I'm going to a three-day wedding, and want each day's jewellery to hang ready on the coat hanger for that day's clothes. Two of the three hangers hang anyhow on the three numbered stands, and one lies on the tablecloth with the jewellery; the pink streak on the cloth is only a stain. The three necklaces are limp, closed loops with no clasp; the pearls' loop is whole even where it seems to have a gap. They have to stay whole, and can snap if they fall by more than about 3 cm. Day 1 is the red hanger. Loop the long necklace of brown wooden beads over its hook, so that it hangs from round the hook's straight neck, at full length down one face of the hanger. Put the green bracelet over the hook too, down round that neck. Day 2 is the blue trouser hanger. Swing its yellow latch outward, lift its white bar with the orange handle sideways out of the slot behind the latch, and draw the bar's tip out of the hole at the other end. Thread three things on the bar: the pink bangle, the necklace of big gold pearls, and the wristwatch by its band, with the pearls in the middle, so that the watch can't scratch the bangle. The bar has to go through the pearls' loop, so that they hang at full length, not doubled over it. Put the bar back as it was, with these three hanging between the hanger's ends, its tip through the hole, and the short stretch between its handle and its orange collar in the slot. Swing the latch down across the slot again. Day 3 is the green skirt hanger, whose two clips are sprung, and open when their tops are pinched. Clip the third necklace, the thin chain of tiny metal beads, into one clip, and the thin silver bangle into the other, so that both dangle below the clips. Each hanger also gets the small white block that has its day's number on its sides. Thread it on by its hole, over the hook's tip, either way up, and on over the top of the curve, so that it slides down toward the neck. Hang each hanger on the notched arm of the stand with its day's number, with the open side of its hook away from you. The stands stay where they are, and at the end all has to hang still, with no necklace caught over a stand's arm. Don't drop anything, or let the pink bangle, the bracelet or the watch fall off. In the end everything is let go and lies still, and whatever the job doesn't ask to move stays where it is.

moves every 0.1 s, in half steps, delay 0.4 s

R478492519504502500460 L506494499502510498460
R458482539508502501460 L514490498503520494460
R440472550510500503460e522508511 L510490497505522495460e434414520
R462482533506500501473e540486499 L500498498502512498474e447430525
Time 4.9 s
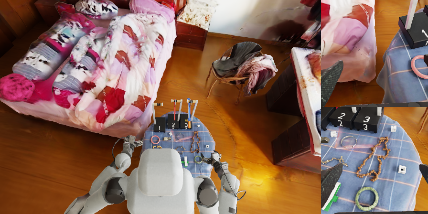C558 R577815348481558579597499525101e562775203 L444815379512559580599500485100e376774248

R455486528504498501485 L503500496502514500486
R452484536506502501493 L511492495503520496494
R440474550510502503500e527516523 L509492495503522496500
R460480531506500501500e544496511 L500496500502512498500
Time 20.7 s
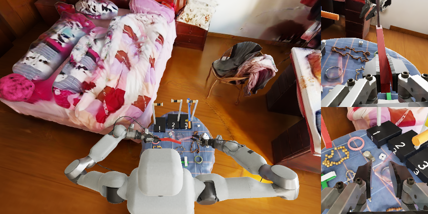C558 R552809372433555550560500580025e631705274 L495796360593535492504466406010e367763298

R519546492494522497500 L503494477488496514490e486460518
R519546490494520497500 L500500480488498516490
R530554496495526495500 L503502475482496518490
R523552489494522497500 L500502480486496518490
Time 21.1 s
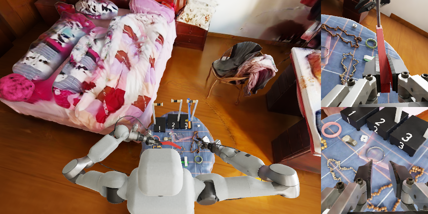C558 R560821372452563561577498563025e631705275 L497796353587547489516451415010e365758300

R521554487494522499500 L497504478486498518491e493406543
R529560492496526499500 L499504476482496518490
R527560489494524499500 L500502480486496518490
R529558490494522499500 L502502480488498516490
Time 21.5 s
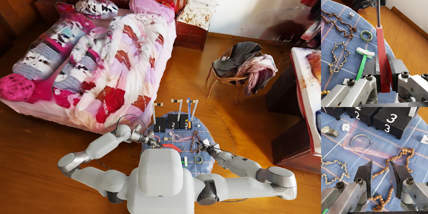C558 R565831371463567565586498550025e632713274 L497795349583555486524443421010e363744307

R530554494496522499500 L502500480488498516491
R527552493496520499500 L500502484488496514490e516432532
R521542493498516498500 L501500488491498511490
R514524496498508498500 L497502494497500506490
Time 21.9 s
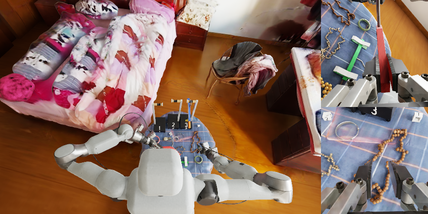C558 R570841370475569568594498535025e633724270 L498796344577561481533437430010e364729314

R505512495 L501500488491498511490e519452524
R506502499 L504500481484494516490e528430535
R504500501 L502500482488496516490
R504500501 L499502492493498509490
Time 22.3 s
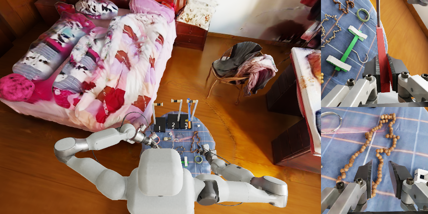C558 R573849369483570569597498525025e632732268 L498796341573565478539435435010e367718320

R504500501 L499500492493500507490e522454517
R504500501 L501500492493498509490e529446521
R504500501 L499500494493498509490
R504500501 L499500492493498509491
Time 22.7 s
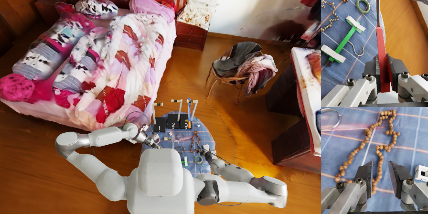C558 R574850369483571569597498525025e632732267 L499796337567569473547432444010e371708325

L501502492493498509490e530450518
L501500494495498507490e536442518
L496502500
L496500502
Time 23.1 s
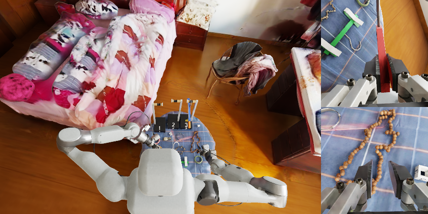C558 R574850369483571569597498525025e632732267 L499796335564571470551432448010e375702328

hold
hold
hold
hold
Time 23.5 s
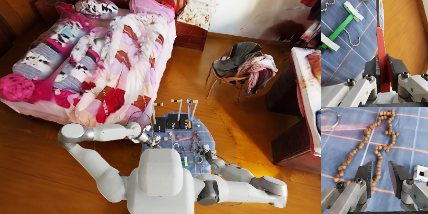C558 R574850369484571569597498525025e632733267 L499796334562572469554432450010e379696330

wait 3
R499514506500502500500
R497526512500506500500
R496530517502506500500
R496528519502506500500
R499518512
R497518508
R497520510500502500500
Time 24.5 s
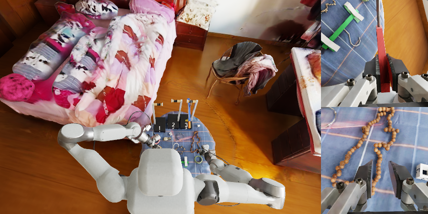C558 R574854371485571569597498523025e631739266 L499796334562572469554432450010e379695330

R495522507
R497512504
R498510502
R498512500
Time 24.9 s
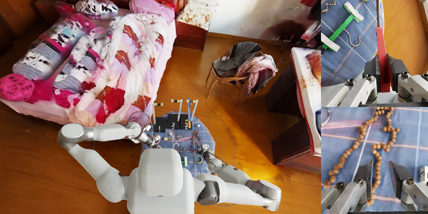C558 R574858373487571570598498520025e630745264 L499796334562572469554432450010e379695330

R496514500
R496514500
R496514500500502500500
R498512500
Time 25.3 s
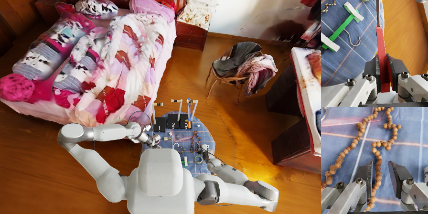C558 R574860374487571570598498520025e629749264 L499796334562572469554432450010e379695330

R496508500500500500475
R498504500500500500475
R496502499500500500484
R496502500500500500494
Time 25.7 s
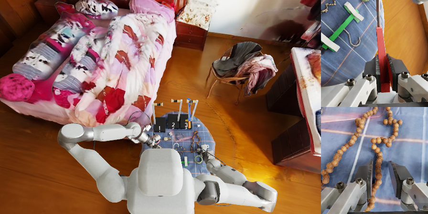C558 R573862374488571570598498519025e628751263 L499796334562572469554432450010e379695330

R496502500500500500494
R496502499500500500494
hold
R496502499
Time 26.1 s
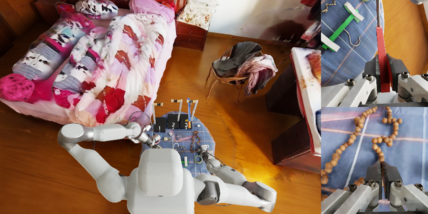C558 R574863374488571570598498519006e628752263 L499796334562572469554432450010e379695330

R496500499
R496500499
R496502499
R496502499
R496502499
R496502499
R496500499
R496500499
R496502499
R496502499
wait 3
R492466503500492502494
R489432507500484502494
R490408517504482500494
R486406518504482500494
R482410514502482502494
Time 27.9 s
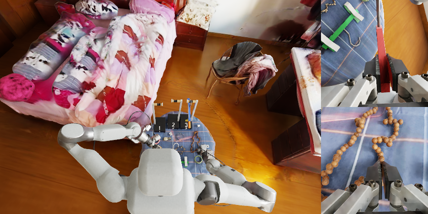C558 R572862373486571569598499520006e628749264 L499796334562572469554432450010e379695330

R484408516502480502494
R482406514504480501494
R480404515506480501494
R475408511504478501494
